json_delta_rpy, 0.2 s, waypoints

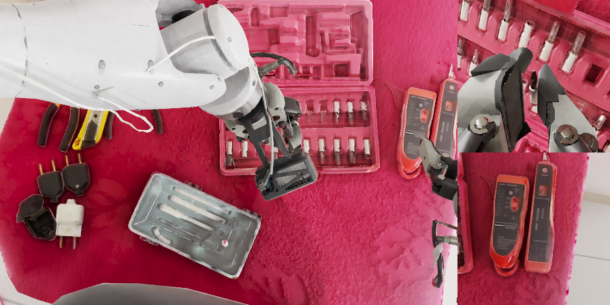R 450 -230 163, 80 15 -59, 18 -98 0, 121. L 411 -6 77, -4 -49 -87, -56 73 -39, 3. Camera 197 8 956, 19 6 -98, 29 -96 0

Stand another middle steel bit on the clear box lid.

{"left": {"position": {"x": -18.9, "y": 14.9, "z": 8.1}, "rotation": {"roll": -4.1, "pitch": 4.6, "yaw": 3.2}, "grip": 0.00}}
